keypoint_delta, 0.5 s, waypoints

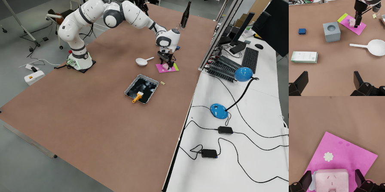R 258 842 950, -3 100 0, -67 -2 74, 87. L 46 582 1329, 45 79 -41, -64 -4 -77, 87. Camera 867, 6 82 58, 100 -7 0

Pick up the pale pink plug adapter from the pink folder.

R503508501508498497502501503 L500500500500500500500500500
